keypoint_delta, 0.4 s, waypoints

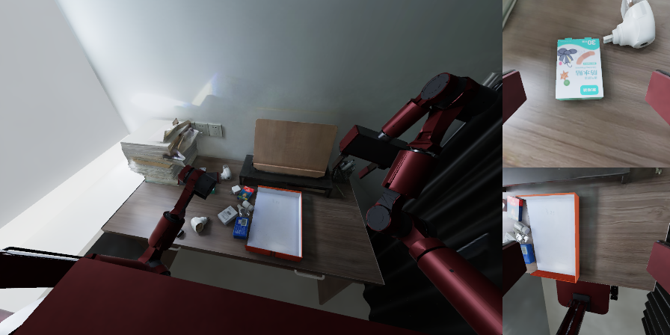R 331 394 427, -23 96 16, 95 26 -18, 92. L -217 601 567, -4 78 62, 100 0 7, 92. Base. Head 10 42. Camera 704, 0 67 74, 100 0 0

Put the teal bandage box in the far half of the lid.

R500500500500500500500500500 L491553522491500502501500496
